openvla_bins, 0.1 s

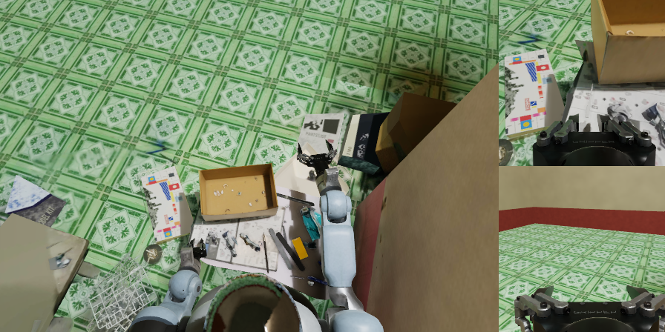R 240 -95 1244, -13 -75 65, 99 -14 4, 104. L -208 299 1315, -2 -28 96, 100 -4 1, 27. Camera 1357, -2 -41 -91

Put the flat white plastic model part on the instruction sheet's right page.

128 128 128 128 128 128 255 129 127 131 128 128 125 65
